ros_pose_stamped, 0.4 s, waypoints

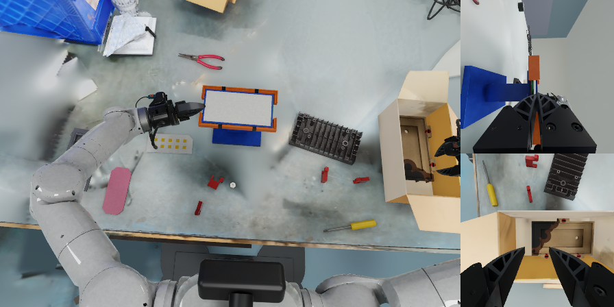R 379 -574 184, 1 16 -99, 100 -2 1, 43. L 530 129 164, 32 -95 -2, 0 -3 100, 4. Camera 99 18 1038, 31 2 -95, 5 -100 0
right_pose: {position: {x: 0.3791, y: -0.5736, z: 0.1837}, orientation: {x: -0.710, y: -0.699, z: -0.061, w: 0.053}}
right_gripper: {position: 0.0433}
left_pose: {position: {x: 0.5295, y: 0.1294, z: 0.1640}, orientation: {x: 0.707, y: 0.110, z: 0.116, w: 0.689}}
left_gripper: {position: 0.0043}

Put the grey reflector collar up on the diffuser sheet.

right_pose: {position: {x: 0.3791, y: -0.5735, z: 0.1837}, orientation: {x: -0.710, y: -0.700, z: -0.060, w: 0.052}}
right_gripper: {position: 0.0437}
left_pose: {position: {x: 0.5135, y: 0.1807, z: 0.1631}, orientation: {x: 0.729, y: 0.105, z: 0.119, w: 0.666}}
left_gripper: {position: 0.0461}
